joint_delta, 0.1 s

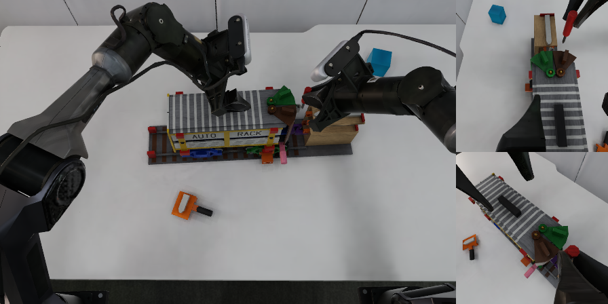R joints 8 89 -59 44 38 -68, 373 -157 241, 44 53 -73, 74 -68 -4, 11. L joints -26 120 -107 -38 66 73, 390 -23 247, 2 -64 -77, -100 -4 1, 73. Camera 11 5 845, 38 0 -92, -2 -100 -1

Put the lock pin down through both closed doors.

R502525504549456431489 L500500500500500500501
